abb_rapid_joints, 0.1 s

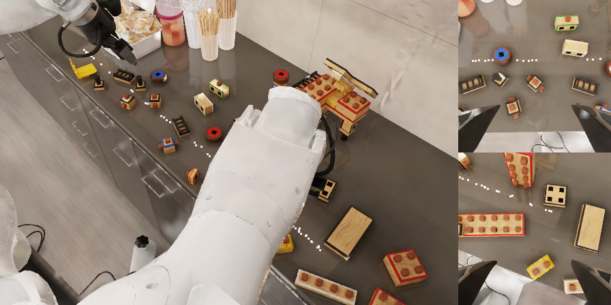R joints 64 -46 -64 -100 134 55 -5, 477 -236 219, 33 14 -93, 37 -93 -1, 76. L joints 6 -19 -27 -104 -170 58 89, 472 323 216, 42 0 -91, 2 -100 1, 76. Camera 133 -458 807, 42 46 -78, 74 -67 0
T_ROB_R: MoveAbsJ [63.6,-45.7,-64.2,-99.6,133.7,54.5,-4.6], vmax, fine, tool0;
T_ROB_R: g_MoveTo 76.0;
T_ROB_L: MoveAbsJ [5.6,-18.8,-26.6,-103.7,-170.0,57.8,89.4], vmax, fine, tool0;
T_ROB_L: g_MoveTo 76.0;

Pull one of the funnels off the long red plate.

T_ROB_R: MoveAbsJ [64.7,-47.0,-66.1,-99.7,133.4,53.8,-3.3], vmax, fine, tool0;
T_ROB_L: MoveAbsJ [-4.3,-18.6,-15.9,-102.8,-173.3,57.1,89.4], vmax, fine, tool0;
